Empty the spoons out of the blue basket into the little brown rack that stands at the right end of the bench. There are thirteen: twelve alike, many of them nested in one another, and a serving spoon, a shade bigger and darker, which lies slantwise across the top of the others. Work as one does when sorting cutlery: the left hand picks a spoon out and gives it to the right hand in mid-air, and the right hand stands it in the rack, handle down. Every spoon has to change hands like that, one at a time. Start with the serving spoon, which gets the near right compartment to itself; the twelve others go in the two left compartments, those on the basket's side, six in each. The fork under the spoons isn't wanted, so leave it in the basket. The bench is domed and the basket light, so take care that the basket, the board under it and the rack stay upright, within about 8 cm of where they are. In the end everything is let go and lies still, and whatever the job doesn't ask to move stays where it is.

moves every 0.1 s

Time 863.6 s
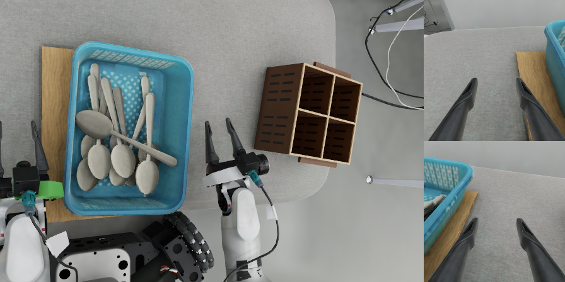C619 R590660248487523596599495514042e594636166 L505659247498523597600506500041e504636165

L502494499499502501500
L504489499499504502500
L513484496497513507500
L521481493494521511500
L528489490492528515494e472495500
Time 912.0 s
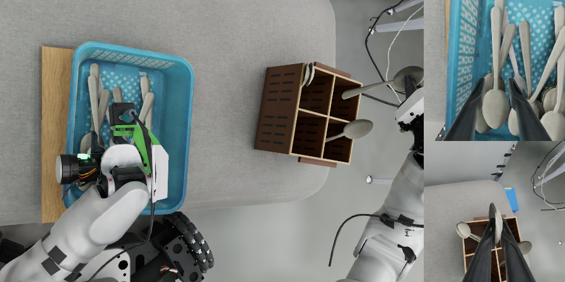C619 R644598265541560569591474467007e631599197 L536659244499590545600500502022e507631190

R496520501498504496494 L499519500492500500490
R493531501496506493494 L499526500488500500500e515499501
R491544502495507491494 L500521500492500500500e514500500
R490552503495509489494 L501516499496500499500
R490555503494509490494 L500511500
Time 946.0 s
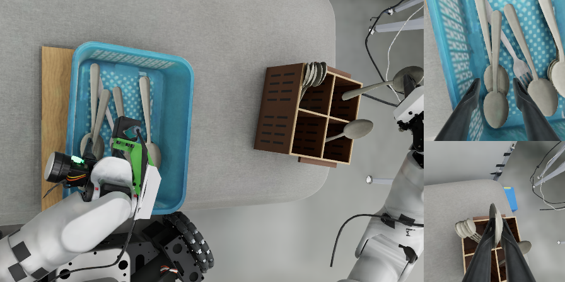C619 R644598265542560568591474468007e631598197 L536659239512588546596501473035e493627194

R500502500 L500505500498500499481
R499505500500501500494 L499509500495500499481
R499520499499504498494 L497519498490500500490
R498533499498507496494 L496527498487500499500e513507494
R496547498497509494494 L498523499491500499500e514508492
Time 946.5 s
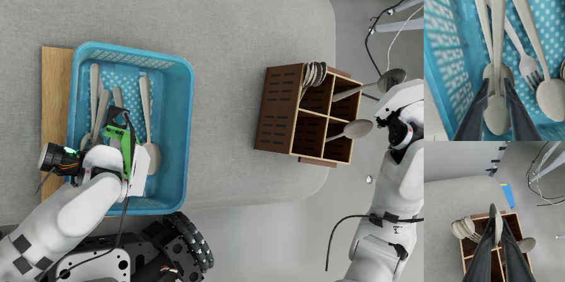C619 R644608265550558564587470461007e630601196 L535668239513594533596496473017e496628193

R496554498497510493494 L500517498496500500500
R496553497497509494494 L500511499
R497548498497509495494 L500509499
R498537499498507497494 L500505499499500500484
R498526499499504498494e484519501 L500502499499500500484
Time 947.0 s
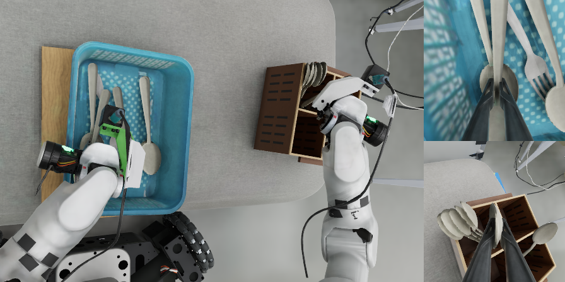C619 R642631264564554554576460449007e625611197 L535672238513594531596495473007e499630192

R499516499e487517499 L500501500500500500494
R498513499 L500501500500500500494e505503496
R500506499499500500514 L500500500500500500494e505503495
R500503499499500500514
R500502499499500500510e493508499 L500496500
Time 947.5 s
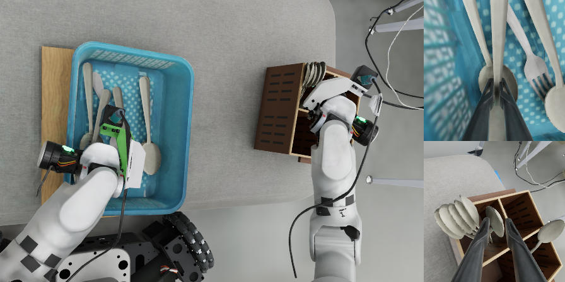C619 R642634264565554553576459449019e621615197 L535672238513594530596495473007e499630191

Re491509499 L499491500
R497501497 L499480501
R496497496 L499473501
R490488491 L499478502
R484481485 L498485503
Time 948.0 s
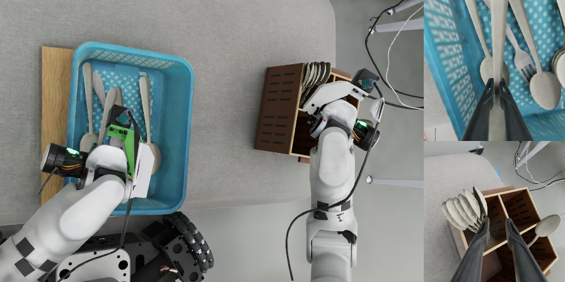C619 R638631261565555552576460449019e621617195 L535663238514594530596495472007e497629193

R486483487e493511493 L498492502
R491488491e487514496 L498497502
R495496494 L498499502
R500499497 L498499502
R502500498 L498499502
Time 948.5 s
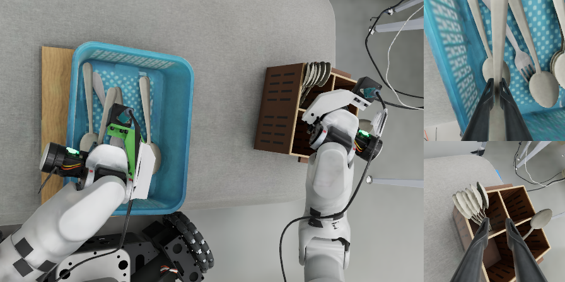C619 R634626258564555553576460449019e619620194 L535661238513594531596495473007e497629193

R502500499
R502500499
R503500498
R502501498
hold
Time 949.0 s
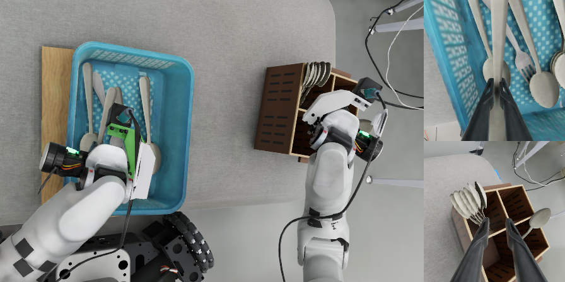C619 R635627258565555553576460449019e619620194 L535661239513594531596495473007e497629193

hold
hold
hold
L502498500499500497494
L505497500499500495494
R500500501 L516488502500500485494
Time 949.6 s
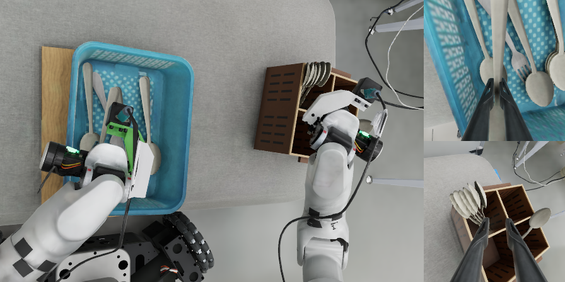C619 R635627258565555553576459449019e619620194 L536661239516594530596492473007e497629193

Re490507500 L525480504500501476494
R497503504501492497511e491510496 L533471505498499467494
R493509507501486495511 L540465506497497461494
R481516510504474491506 L541463507496494460494
R469522513506463490500 L539463507494492460494
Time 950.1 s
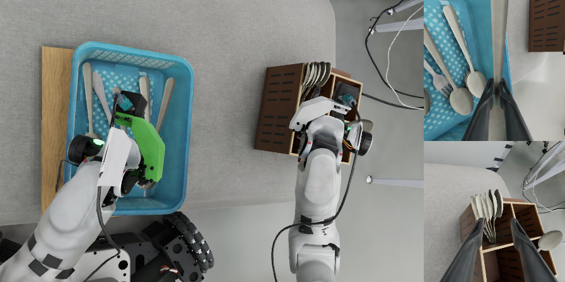C619 R628631262550545574584453472030e617624188 L556643242572563529569430481007e507631191

R455525505509460495500 L538462507491489460494
R444524499513459501500 L538462507488488461494
R439518488517462509500 L536464507485488464494e521496500
R438512480519467515500 L533465507483487467494e506495507
R444501474522475520500 L524475505487491478494
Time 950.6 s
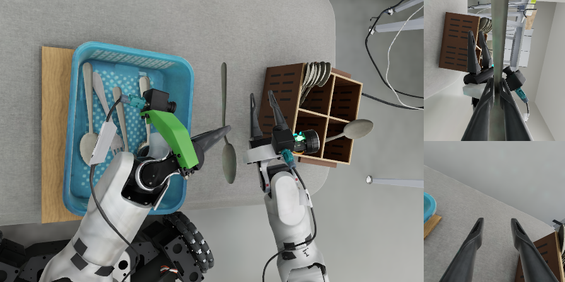C619 R598639258485515598592465519030e615629175 L575623246591514540510401513007e519630190

R451492470523481524500 L517484503491494486494
R462484467526490525500 L509491502495497492494
R472479465528499526500 L503497500
R482479462529507523500
R490479460529514521500 Le489499507
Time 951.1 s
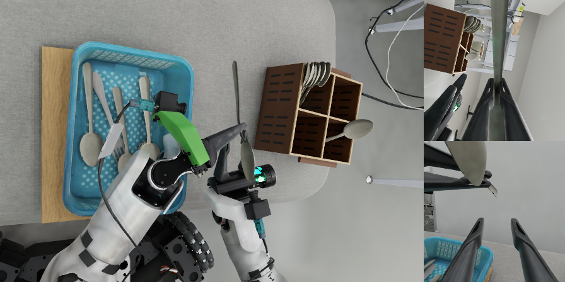C619 R582628239486454588599496514030e603634163 L578620246590508542499402520007e519629191

R493483461525517515500 Le487498509
R494486463522518510500
R495492475514513506500
R496496486507507502500
R498498494503503500500 Le490498507
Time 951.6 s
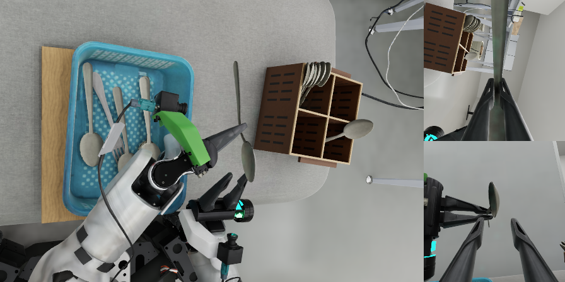C619 R579623226512431571599509491030e591635157 L578620246590508542499402520007e517629193

Re502500501 Le490498507
Re503500502
hold
hold
hold
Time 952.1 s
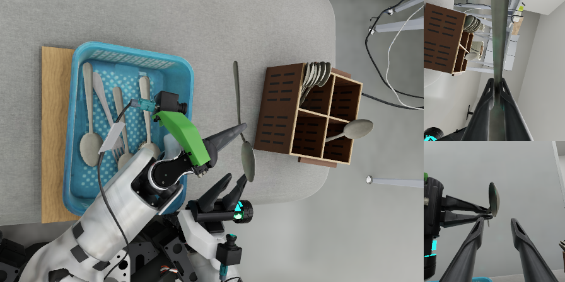C619 R579623225512431571599508491030e591635157 L578620246590508542499402520007e515629194

hold
hold
hold
hold
R501495504501500499500
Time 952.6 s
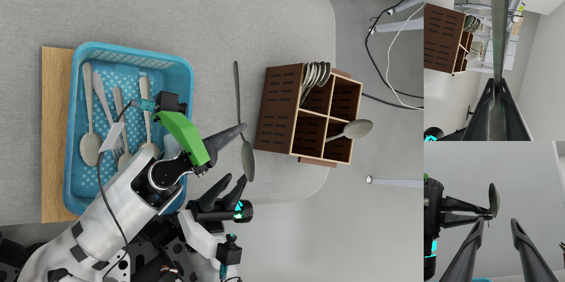C619 R579623226512431571599508491030e592635158 L578620246590508542499402520007e515628195

R502491508501499497500
R503484515501499495500
R503478520501499494500
R503483514501499496500
R502492506
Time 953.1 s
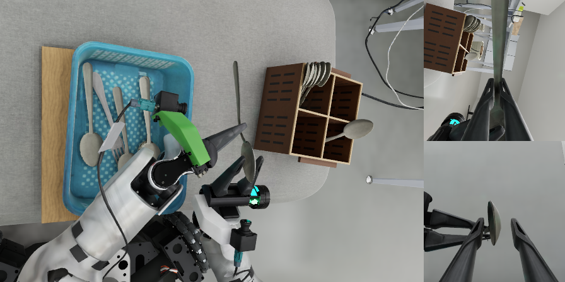C619 R580615233506429571600501493030e595636163 L578620246590508542499402520007e515628195

R500497502500500500469
R500499501500500500469
R500499500500500500485
R500500500500500500494
R500500500500500500494
R500500500500500500494
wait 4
L500500500500500500529
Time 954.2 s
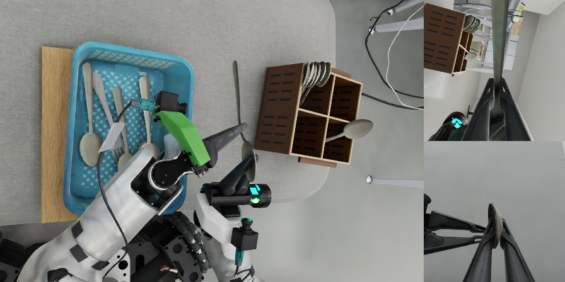C619 R580615233506429571600501493006e595636163 L578620246590508542499402519011e515628195

L500500500500500500529
L500500500500500500520
hold
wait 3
L499500500
L498500499
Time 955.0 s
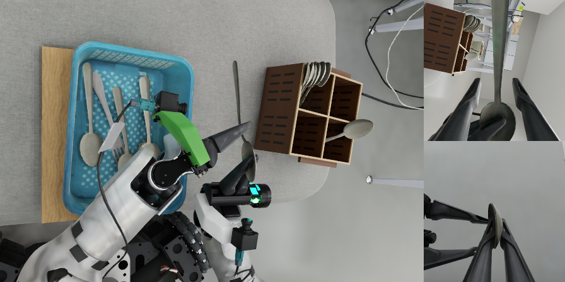C619 R580615233506429571600501493006e595636163 L578620246590508542499402519035e515628195

R503500501498500500494 L486499493
R505500502495499499494 L474498488e471506493
R516499504484495496494 L477495490505500501500e470502497
R527499505475492494494 L485492492511500503500
R537496504468492489494 L496487493521502506500
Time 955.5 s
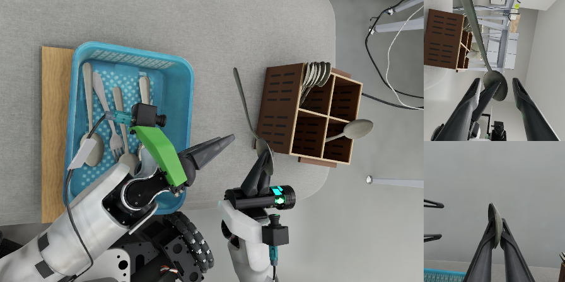C619 R590615236496454589600494502006e607631158 L569617242590505543502400507035e504629193

R544494505462493485494 L505485494530504509500
R549490505462499483494 L510493491532507516500
R552487505465505481494 L512503488531509522500
R555483507468513484494 L508517490525509528500
R557479509471520486494 L504530493519508533500
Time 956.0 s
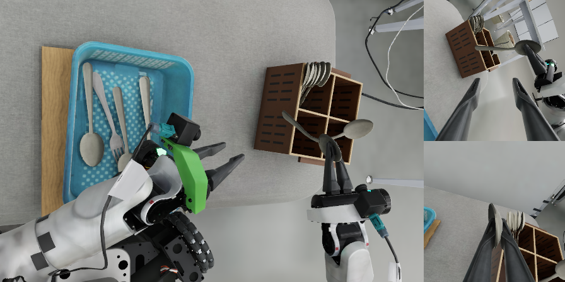C619 R618610239504524597596471503006e631612158 L573620237592521534536419454035e499624201

R554475510475526494494 L495543498511503537500
R552473511478530500494e520464538 L487551502505497539500
R539476509483525505494e513465532 L475553505498490539500
R527480506488521508494 L466554508493483538500
R515488503493513506494 L460548506491475533500e534542455
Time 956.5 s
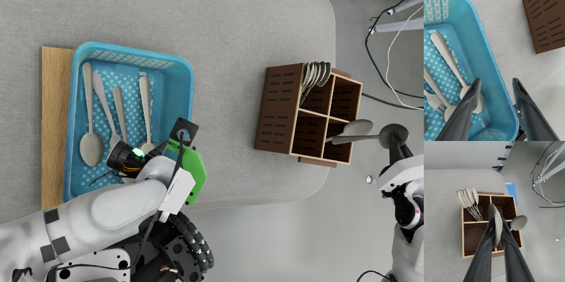C619 R639600242539558572592473471006e640595173 L564643239557569544581460458035e500622202

R506493502497506503494 L451554503486463534500e545543445
R502498501499502501494 L447552500485458531500e548534445
L447549495485457528500e547525449
L457539491486465521500e538516459
L471527489488477513500e528509471
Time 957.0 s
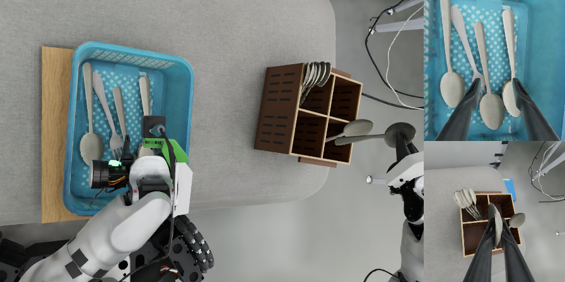C619 R640599243541560569591475468006e640592174 L549657241511586550599487500035e513632188

L488514492493489505500e514503486
L499503497
hold
hold
hold
hold
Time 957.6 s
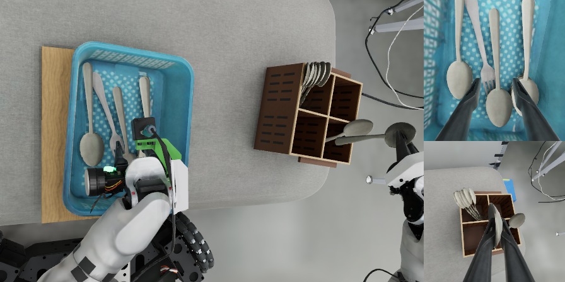C619 R640599243541559569591474468006e640592174 L547659239506588547599489506035e516633185

R500502500 L501505500498501500481
R499505501499499499494 L501510500496501500481
R495519502496496497494 L503518501492500499490
R491530503493493494494 L504526501488500499500
R489543504491495492494 L503521501492500499500
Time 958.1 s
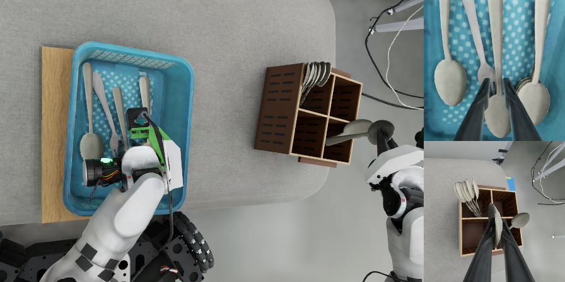C619 R638608244540561568591467476006e640594175 L548668239507593535599490507016e518632187

R488550505491499490494 L503514501496500499500
R489552505493508487494e487540523 L503510500
R488557507495516484494e474566528 L502507500
R484557508498520485494e462571527 L501504500500500500484
R482555507500523484494e429591517 L501501500500500500484
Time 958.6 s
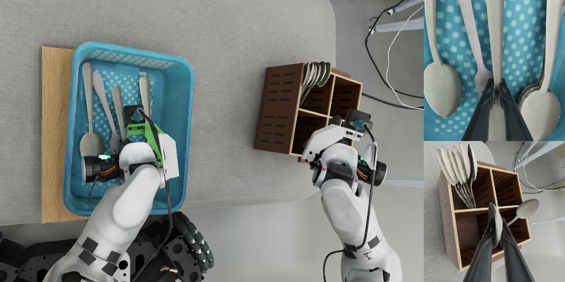C619 R635630247563555555577446465006e633609183 L548673239507594533599490507007e520631188

R484545505500518488494e433573509 L502499500500500499494
R488542498497516492494e444551503 L502499500500500499494
R491530496497509498494e465526499 L501499500500500500494
R496513498
R501503499500500500515 L501494500501500499494
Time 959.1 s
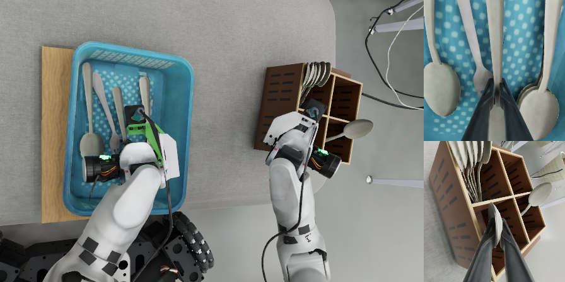C619 R632643247576549544565440454008e615628185 L549672239508594533599489507007e519631188

R501501500499500500515 L501489500
R500501500500500500511e487508498 L499482500500500498494
Re484509497 L499475500500500497494
R495499496 L498479501501500498494
R492493495 L498486501501500498494
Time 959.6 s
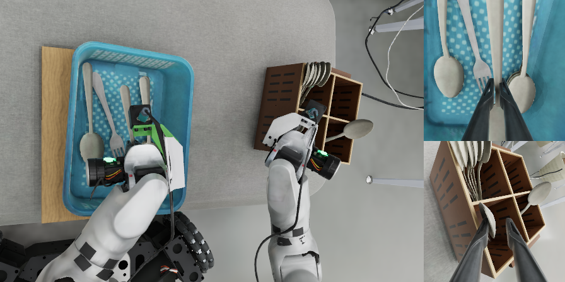C619 R631642246576549544565440454020e611630184 L549662239512594533599484507007e517631188

R485486491 L499494501
R479482488e467514493
R484487491e464514494
R491495493
R497498496
